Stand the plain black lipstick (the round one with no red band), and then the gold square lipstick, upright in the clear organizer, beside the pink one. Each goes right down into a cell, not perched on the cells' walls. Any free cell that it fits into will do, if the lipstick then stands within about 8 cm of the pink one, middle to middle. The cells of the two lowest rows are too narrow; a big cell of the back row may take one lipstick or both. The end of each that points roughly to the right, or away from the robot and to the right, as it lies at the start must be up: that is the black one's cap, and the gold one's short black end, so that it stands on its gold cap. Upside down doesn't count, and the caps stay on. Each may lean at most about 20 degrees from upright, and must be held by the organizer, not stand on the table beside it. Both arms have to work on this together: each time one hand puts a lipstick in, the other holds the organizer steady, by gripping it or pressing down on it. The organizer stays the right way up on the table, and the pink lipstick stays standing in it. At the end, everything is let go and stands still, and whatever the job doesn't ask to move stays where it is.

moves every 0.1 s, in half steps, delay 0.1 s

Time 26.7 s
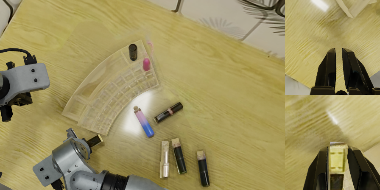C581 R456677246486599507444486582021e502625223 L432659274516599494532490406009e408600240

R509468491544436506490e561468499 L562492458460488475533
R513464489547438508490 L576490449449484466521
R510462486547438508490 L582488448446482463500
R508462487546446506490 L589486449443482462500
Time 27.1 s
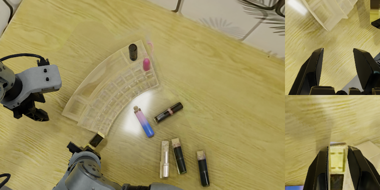C581 R461673245476593528419466547021e514621221 L444659265532589469534458416042e413602243

R506464487542454505490 L589482451443480462500
R501472491531468504490 L581482458451482466500
R499478496522478503490 L573482465456484470500
R496484501513488502490 L553486476470490478500
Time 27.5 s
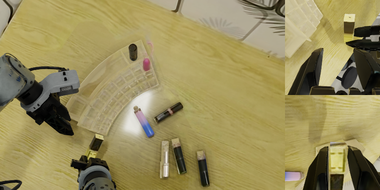C581 R462669242468587538412458522021e521618219 L458657257551568447530429437042e419607247

R499486504509494501490 L537490484480492484500
R498488507506496500490 L519492494491494491500
R498490507 L511494496496498495500
R498490507 L506494500
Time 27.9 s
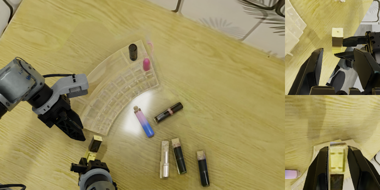C581 R463669242467586539411458519021e522617219 L462657255557560444527422444042e421609247

R498490507 L504494501
R497492505 L504494499
R497494505 L504494501
R499496504 L504494501
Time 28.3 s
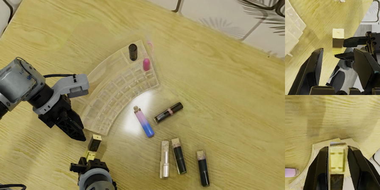C581 R462668243467586540411458517021e522617219 L462657255557560444527422444042e421609247

R499498503 L503496501
hold
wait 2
L510508492
L518518485
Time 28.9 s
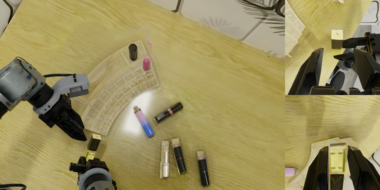C581 R462668243467585540411457517021e522616219 L463656255557560444527422444042e421609247

L526526477
L528530472499500498500
L525526475
L522522478
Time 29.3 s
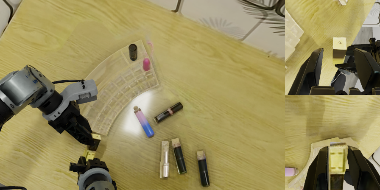C581 R462668243467585540411457517021e522617219 L467661252558560445527422443042e421611248

L515514487
L511510488
L506506492500502500468
L502504493500502500468
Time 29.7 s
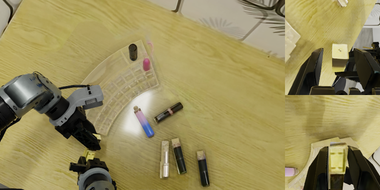C581 R462668243467585540411457517021e522617219 L469663250558560445527422443036e421613248

L501504496500500500480
L501502496497500499491
L501502496497500499491
L501502496497500499491
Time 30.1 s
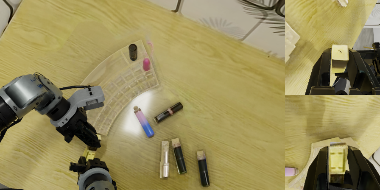C581 R462668243467585540411457517021e522617219 L469663250558560445527423443020e421613248

L500502494
hold
hold
hold
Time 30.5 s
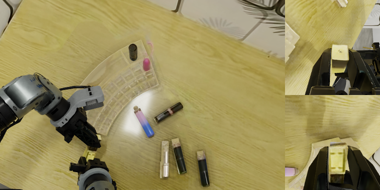C581 R462668243467586540411458517021e522617219 L469663250559560445527422443020e421613248

hold
R501498502501502502522
R500496500501502502522
R502498499500500500515
R504500494 L500498506
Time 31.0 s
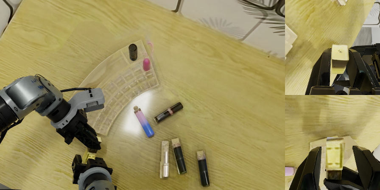C581 R462667244466584541412456518041e522616219 L469663249558559444526421444019e421613248

R503502495 L500498506
R501500496 L499498504
R504494492 L499500504
R507486489
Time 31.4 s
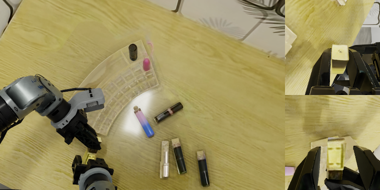C581 R462667243466585541412457517042e523616219 L470663249558559444526421444019e421613248

R514470485496502501500 L501498515508498499490
R518458479492506503500 L503496522514496497490
R513476496480522515500 L508494550529490492490
R507500515466538526500 L513488570542486488490
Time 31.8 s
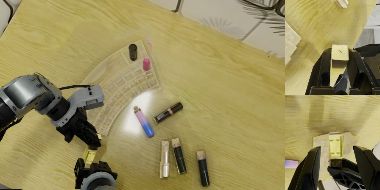C581 R465661241466585540414455523042e525615217 L470663253560563450527426439019e420612247

R504522532458550533500 L519482589553482482490
R507526540458554533500 L523478596557480481490
R505526534458554533500 L527474601559478480490
R504524532459554535500 L525476601558476483490
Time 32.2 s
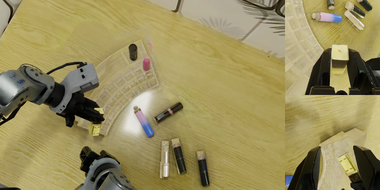C581 R466666247459586530436450558042e526620215 L472661270570569481530448420019e417612246

R503522528461554534500 L525476601558474483490
R503520527461554534500 L527476601558474483490e495526497
R503518522461556534472 L528478602558472485490e499532498
R505516522461556534472e490548482 L527478605561472488490
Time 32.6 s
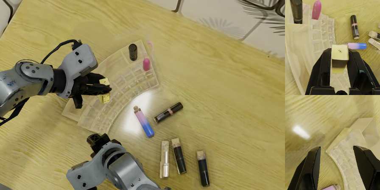C581 R466670251451584524470457585031e526627213 L476659286575564515540473413019e416615246

R506516519461556536484e489548480 L525480593556474490490
R506514519461556536500 L516490579548476492490
R507512521463556535500 L509496554534482495490
R504514518463554535500 L505500534524488496490
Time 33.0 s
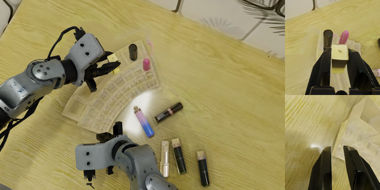C581 R467673254442578524509476597015e524635209 L480658300574553541551495414019e418619246

R504518518466548532500 L502498518514492497490
R503518516472542528500 L501496508506496498490
R501516510479530520500 L499494504
R499512504485520513500 L501496502
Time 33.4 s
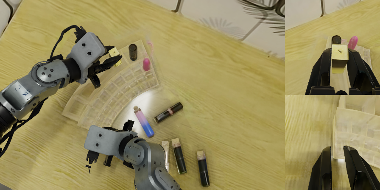C581 R468677257437572528537496593015e521639207 L480658302573550546553499415019e419621246

R496508499492508509500 L501496502
R494504496496502506500 L501496502
R494500496
R492500494
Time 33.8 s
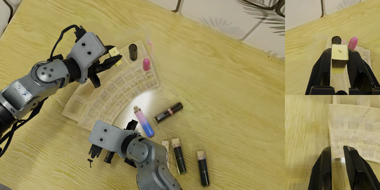C581 R469678258436571529541499591015e520641206 L480658302573550546554499416019e419621246

R492500494
R492500494
R494500494
R496500495
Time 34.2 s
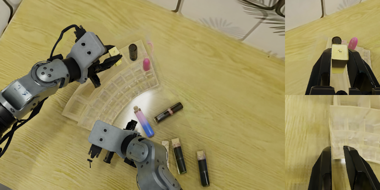C581 R468677257435571529541500591015e520641206 L480658302573550546554499416019e419621246

R497500497
R497500497
hold
hold
hold
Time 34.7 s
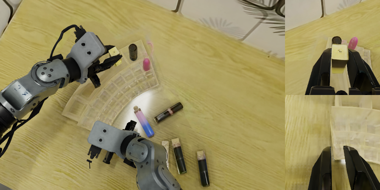C581 R468677257435571528540500592015e520641206 L480658302573550546554499416019e419621246

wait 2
R500514500 L500502500
R500526500 L500504500
R501534502 L501506502502500499490
R504534505 L501508502
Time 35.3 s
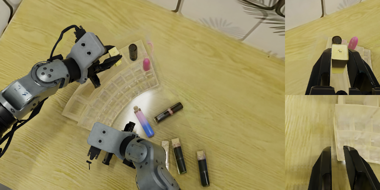C581 R467681256434570527540502592015e519642206 L480658302573550546554500416019e419621246

R509530501499502496485 L501510502503500497490
R515530495496502493485 L501512502
R515522493496502493500 L503512501
R516526491493504492500 L503510503
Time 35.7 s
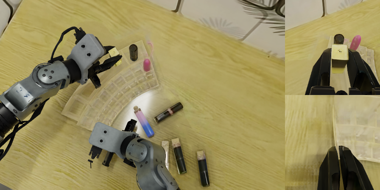C581 R467683257434570528540501592003e519643205 L480660303574548548554500416019e419623246

R516526491491504492500 L501524502
R516524491494504494500 L500538500
R516524492494504494498 L498544501
R515522493494504494498 L498544501
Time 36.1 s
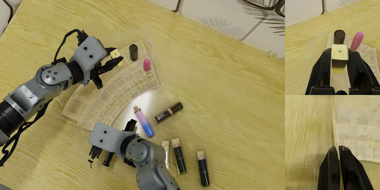C581 R467683257434570528540501592003e519643205 L481666303574548547554500416019e421626245

R514524491492504494498 L498538501
R514522491494504494498 L496534501
R514522491494504494498 L496524501
R514522491494504494498 L498520501
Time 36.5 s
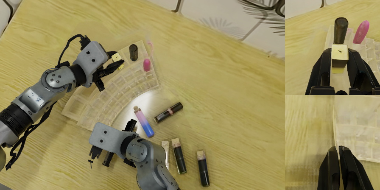C581 R467683257434570528540501592003e519643205 L480671303574547548554500416019e423629245

R514524491492504494498 L499512498
R516524491492504494498 L499510498
R516524491492504494498 L499506498500500500516
R514522491494502494498 L497506499501500502516
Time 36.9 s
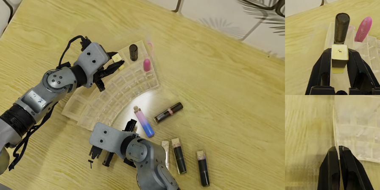C581 R467683257434570528540501592003e519643205 L480672303574547548555500416023e424630245

R514522491494504494498 L499506496501502502511
R514522491494504494498 L499506496
R516524491492504494498 L499504498
R516524491491504492498 L499504498
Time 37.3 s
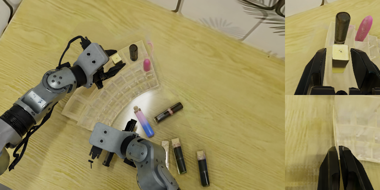C581 R467683257434570528539501592003e519643205 L480673303574547548554501416034e424631245

R514524491491504492498
R514524491494504494498
R515522493494504494498
R514522491494504494498
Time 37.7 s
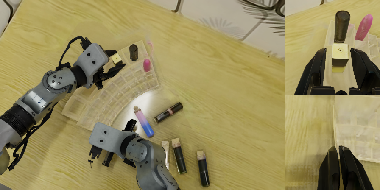C581 R467683257434570528539501592003e519643205 L480673303574547548554501416034e424631245

R516524491494504494498
R516524492494504494498
R516524491494504494498
R516524491492504494498
R516524491491504492498
R511516494494502496498 L497494499
R504506499499502498498 L495488497
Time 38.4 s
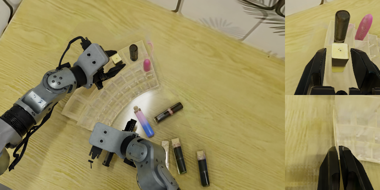C581 R467683257434570528539501592003e519643205 L480673303574547548554501416034e424630245

R502504499500500500514 L489472491
R503502501500500500513 L485458488
R503492501500500500509 L473452475499500496509
R503482501 L468454466498500494509
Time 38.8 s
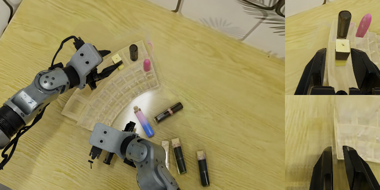C581 R467683256434570527539501592014e520642205 L475668301573549548554502416038e417627244

R516462497500500500528 L464462461498502494505
R527446493500500500528 L470470461
R533456491500500500516 L480476471
R527474491 L487480481
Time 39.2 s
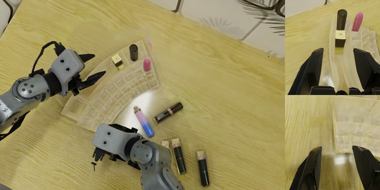C581 R471677255435571527539502592041e522641204 L468664296573549548554501416042e408622241

R518488496 L497486491
R508494499 L499490498
R503494503 L503492501
R503496503 L499494503
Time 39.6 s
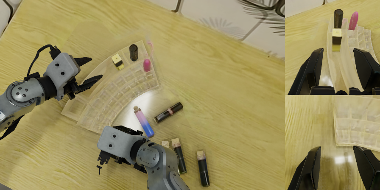C581 R473676254434571526539502592041e525640203 L467663294574548547553501415042e406621239

R503496503 L499494503
R504496505 L499494503
R503498503 L501494502
hold
hold
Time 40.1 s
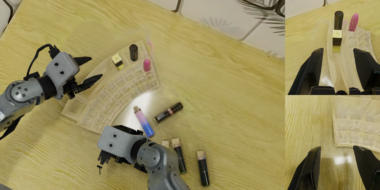C581 R473676254434570527539501592041e525640203 L467662294574547547554500416042e406621239

hold
hold
hold
hold
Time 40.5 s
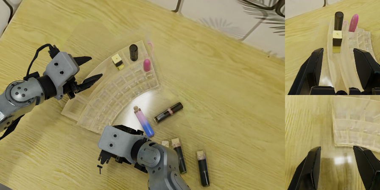C581 R473676254434570527539501592041e525640203 L467662294574547548554500416042e406621239

hold
hold
hold
hold
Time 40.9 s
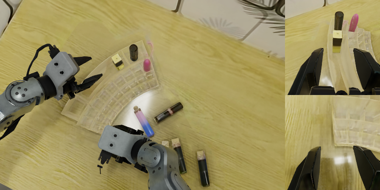C581 R473676254434570527539501592041e525640203 L467662294574547548554500416042e406621239

hold
hold
hold
hold
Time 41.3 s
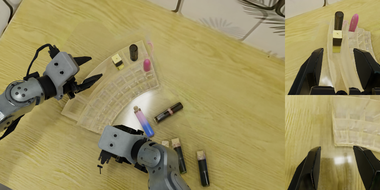C581 R473676254434570527539501592041e525640203 L467662294574547548554500416042e406621239

done
